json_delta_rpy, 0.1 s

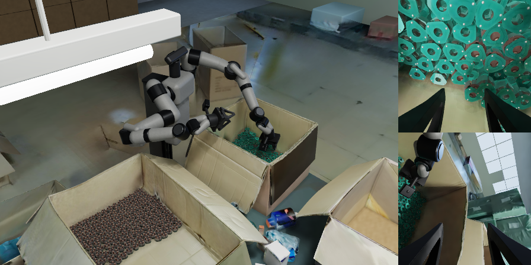R 445 -198 1221, 50 85 -19, 42 -5 91, 47. L 574 126 880, 15 25 -96, -99 8 -14, 42. Base. Camera 959 -1471 2072, -39 73 -56, 88 47 0

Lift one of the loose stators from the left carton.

{"left": {"position": {"x": 2.1, "y": 1.4, "z": -5.2}, "rotation": {"roll": -0.1, "pitch": -0.1, "yaw": 2.1}, "grip": 0.48}}
